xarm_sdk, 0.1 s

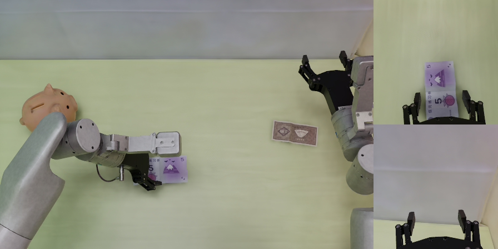R 564 -226 178, 95 13 -28, 14 -99 -1, 71. L 372 124 53, 2 -51 -86, -100 -6 1, 71. Camera 157 52 1027, 30 0 -95, 1 -100 0
right.set_servo_cartesian([564.1, -225.9, 178.3, -178.6, -73.6, 6.6])
right.set_gripper_position(850)
left.set_servo_cartesian([372.2, 123.7, 53.2, 179.5, -30.5, -86.3])
left.set_gripper_position(850)

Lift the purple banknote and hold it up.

left.set_servo_cartesian([373.6, 106.9, 39.9, 180.0, -30.0, -86.6])
